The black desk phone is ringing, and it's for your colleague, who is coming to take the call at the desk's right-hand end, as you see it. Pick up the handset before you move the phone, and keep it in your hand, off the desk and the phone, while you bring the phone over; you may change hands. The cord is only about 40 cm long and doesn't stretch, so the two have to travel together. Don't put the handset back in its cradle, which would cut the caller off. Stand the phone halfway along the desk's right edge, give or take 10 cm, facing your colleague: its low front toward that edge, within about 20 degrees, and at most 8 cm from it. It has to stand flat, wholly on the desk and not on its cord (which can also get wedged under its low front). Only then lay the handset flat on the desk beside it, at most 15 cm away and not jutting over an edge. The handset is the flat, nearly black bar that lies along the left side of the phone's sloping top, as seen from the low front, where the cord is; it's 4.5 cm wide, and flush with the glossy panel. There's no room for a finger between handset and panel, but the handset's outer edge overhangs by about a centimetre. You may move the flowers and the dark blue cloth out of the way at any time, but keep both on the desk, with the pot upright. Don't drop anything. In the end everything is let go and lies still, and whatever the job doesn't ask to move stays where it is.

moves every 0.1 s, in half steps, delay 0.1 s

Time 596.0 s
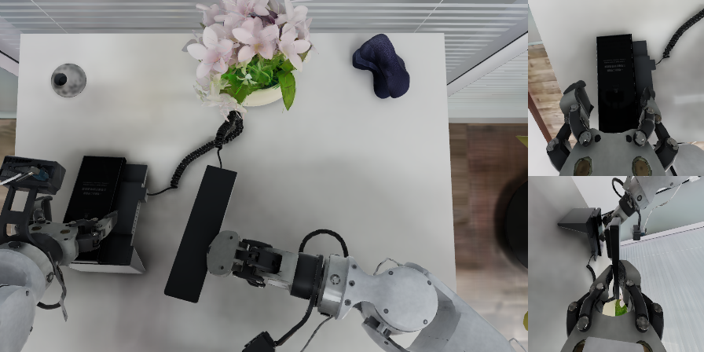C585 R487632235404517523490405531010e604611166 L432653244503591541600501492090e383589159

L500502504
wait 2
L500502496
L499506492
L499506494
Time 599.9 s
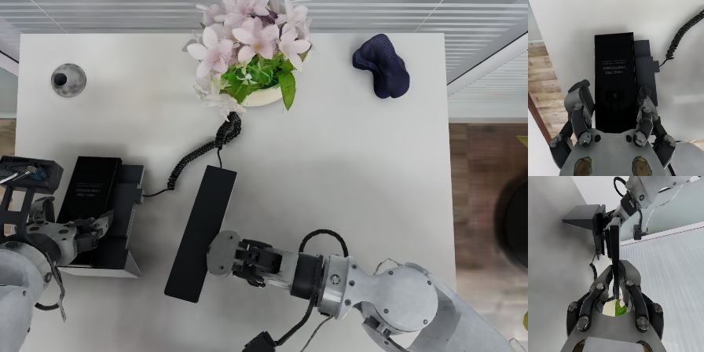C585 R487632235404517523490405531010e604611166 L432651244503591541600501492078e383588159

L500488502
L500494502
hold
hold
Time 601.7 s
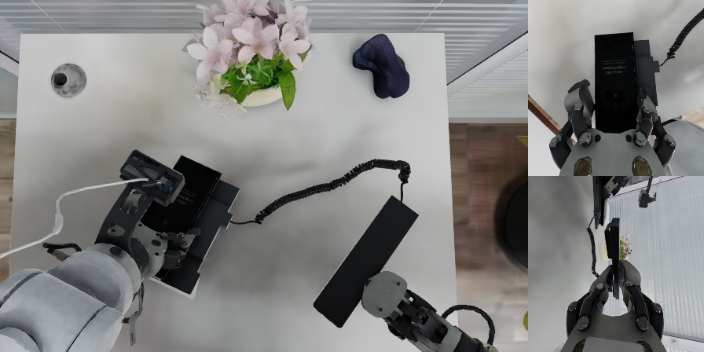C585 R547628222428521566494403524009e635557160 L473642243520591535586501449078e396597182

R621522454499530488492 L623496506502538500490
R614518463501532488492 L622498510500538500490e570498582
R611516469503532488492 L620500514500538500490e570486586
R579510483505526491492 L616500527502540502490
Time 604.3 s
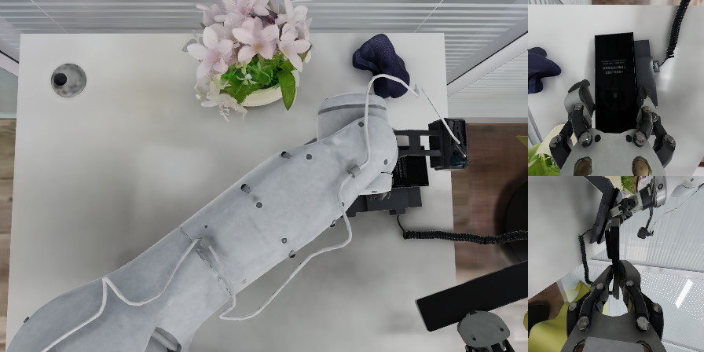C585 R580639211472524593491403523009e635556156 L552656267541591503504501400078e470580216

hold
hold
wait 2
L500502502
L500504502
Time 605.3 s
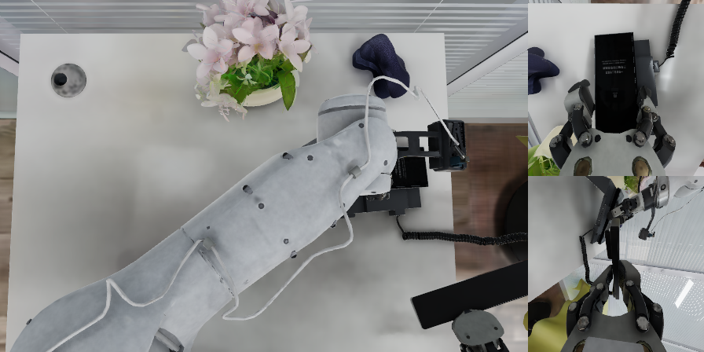C585 R578640211475527593490404525009e635559157 L552657267541591502504501400078e471580215

R426516525486514500492 L502500500500500500514
R413520528484516500492 L502500500500500500514
R405522529486514502492 L502498498500500500512
R405526527484514504492
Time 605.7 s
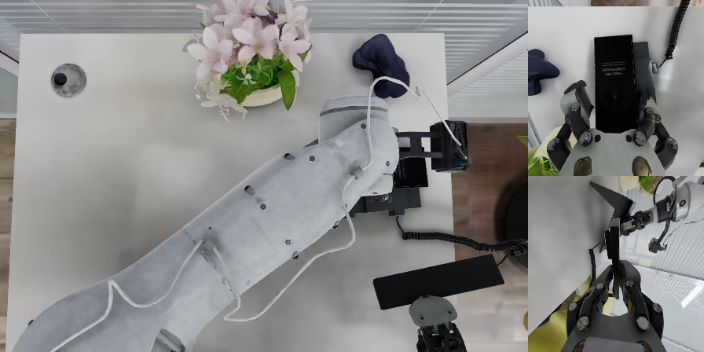C585 R564645215485538591490408537009e632572158 L552656267542591502504501400089e471580216

R412530526488512503492 L490488501
R418528524492510503492 L484474502
R430538520492508501492 L479450496
R436540518494506501492e442578489 L477434489e437494527
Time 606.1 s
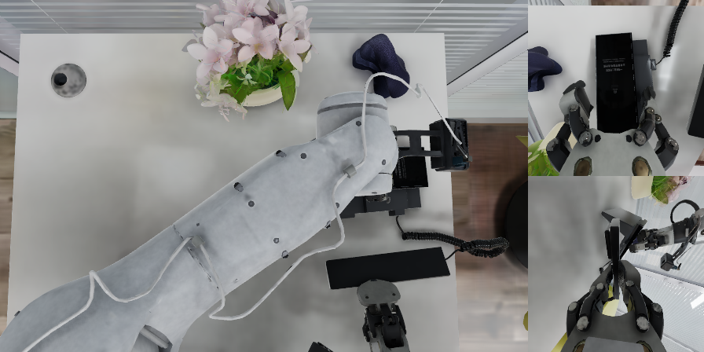C585 R547652219493547588493412546009e623592161 L550652266541591502504501400091e467580217

R449534514496506500492e449562480 L478430482e438492523
R460532507496506500492 L478438480
R472524505 L488454481
R480514504 L492468487
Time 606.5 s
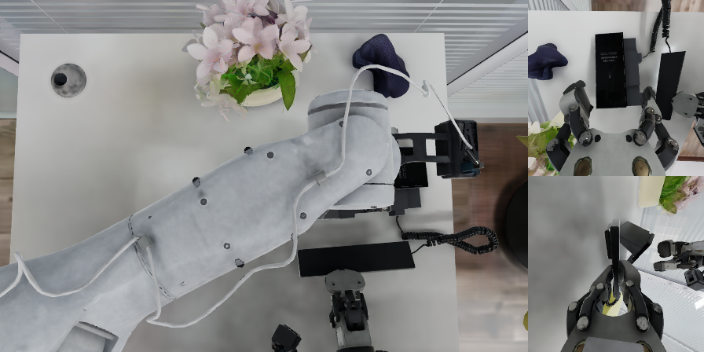C585 R538659222496549587494413549009e614604159 L546640263541591502504501400091e456580221

R492506503e490508485 L493484495
Re496504484 L496494500
L496500502
L496500502
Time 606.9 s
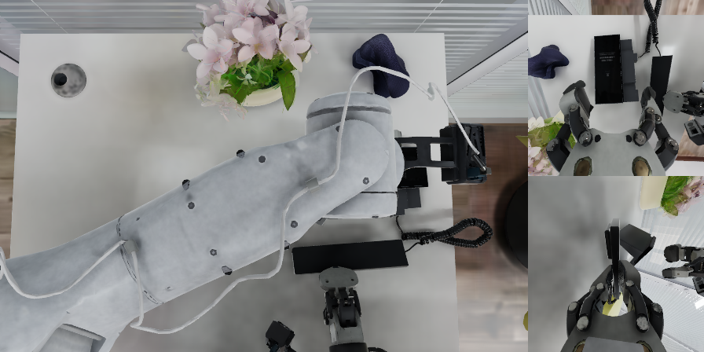C585 R536660222496549587494413549009e612606158 L546637261541591502504501400091e454580221

L496500502
L496500502
L496502500
hold
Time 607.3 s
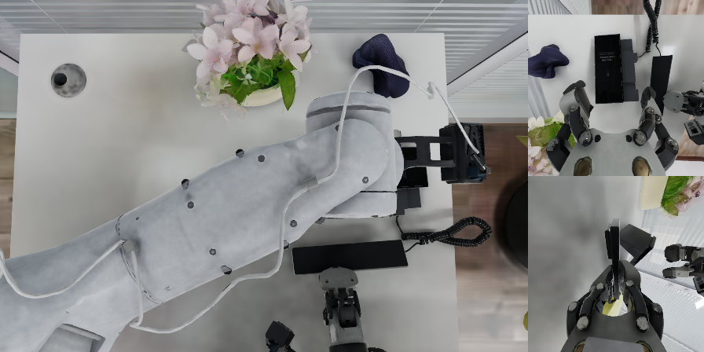C585 R536660222496549587494413549009e611606158 L546637262541591502504501400091e454580221

hold
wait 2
R498512500
R498524502
R500528504
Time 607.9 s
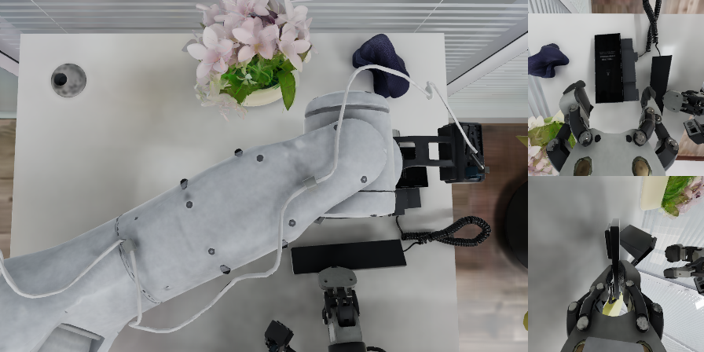C585 R536662223496549587494413549009e611606158 L545637262541591502504501400091e454580222

R502526504
R500522504e492506483
R500518502e494506481
R504512498498502500514
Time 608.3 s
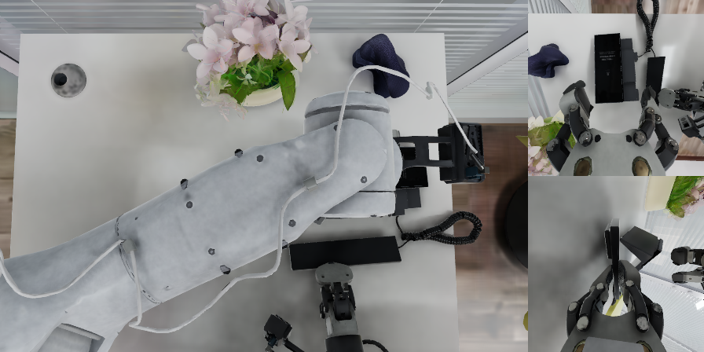C585 R535666223496549587494413549009e609608157 L545637262541591502504501400091e454580221

R502506500
R500504500498500500508
R500508500
R502508500
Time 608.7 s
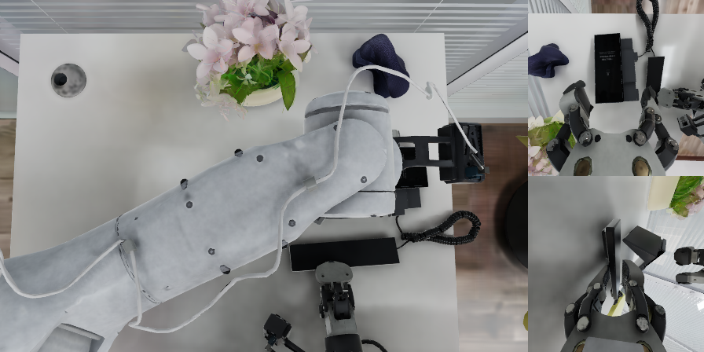C585 R535668223496550587494413550021e609608155 L545637262541591502504501400091e454580221

R502506500e496502484
R503504490e497500478
R503504477
R503504471
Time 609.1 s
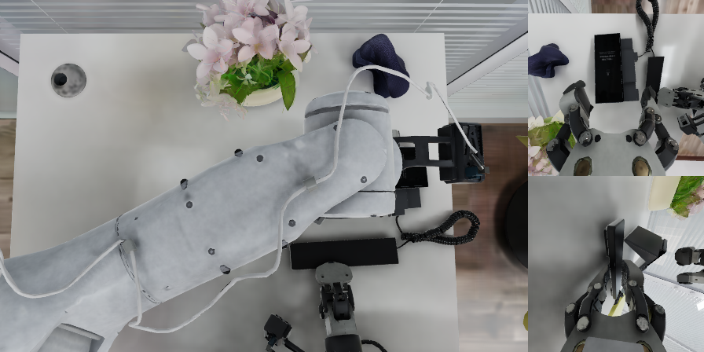C585 R536668222496550587494413549020e609608153 L545637262541591502504501400091e454580221

R504502469
R508492469
R513484470
R523462473e527472477
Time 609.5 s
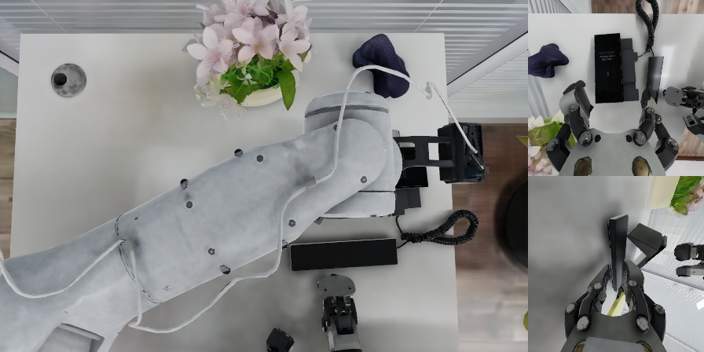C585 R537667217496550587494413549020e610606150 L545637262541591502504501400091e454580221

R533444474e539458473
R535442476
R532448478
R522464485
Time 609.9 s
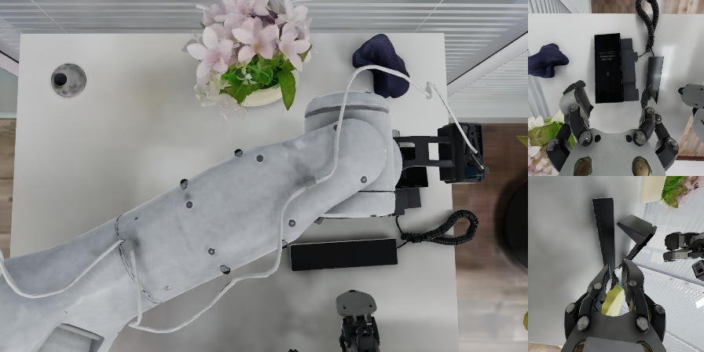C585 R543657212496550587494413549020e617599147 L545637262541591502504501400091e454580221

R515476490
R507490493
R504498496e501496488
Re499498488
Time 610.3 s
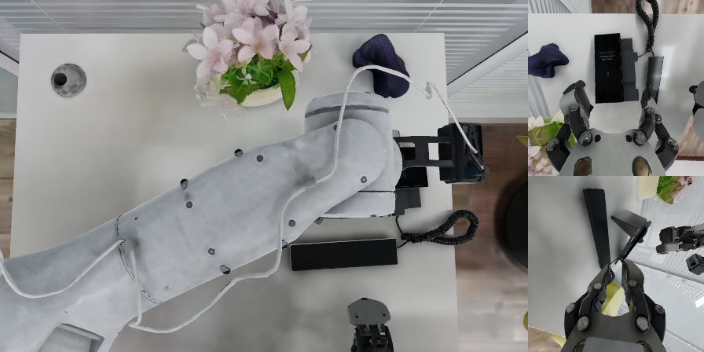C585 R545652211496550587494413549020e620595147 L545637262541591502504501400091e454580221

hold
hold
hold
hold
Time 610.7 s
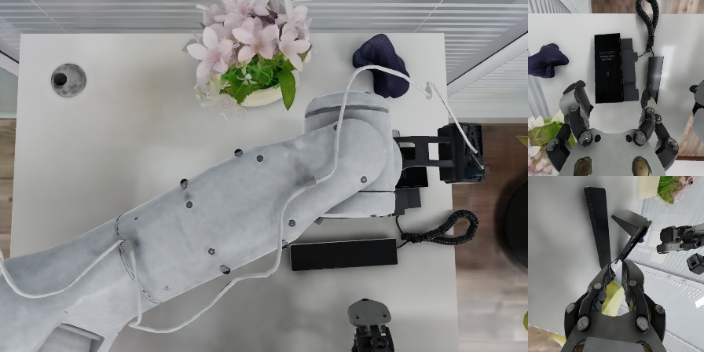C585 R545652211496550587494413550020e620595146 L545637262541591502504501400091e454580221

hold
hold
hold
hold
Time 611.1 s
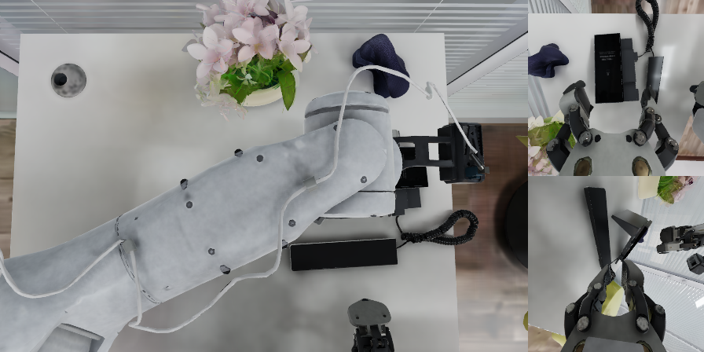C585 R545652211496550587494413550020e620595146 L545637262541591502504501400091e454580221

hold
hold
hold
hold
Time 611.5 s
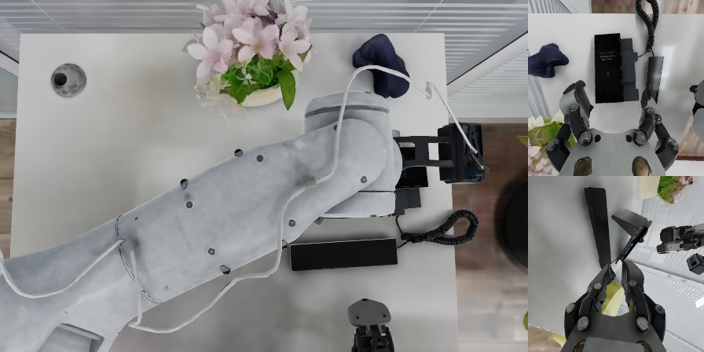C585 R545652211496550587494413550020e620595146 L545637262541591502504501400091e454580221

hold
hold
hold
hold
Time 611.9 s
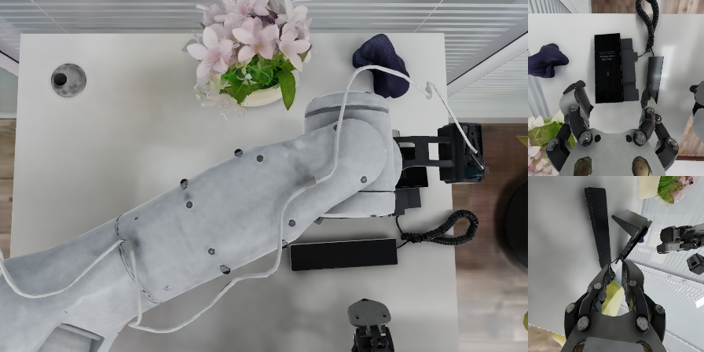C585 R545652211496550587494413550020e620595146 L545637262541591502504501400091e454580221

done
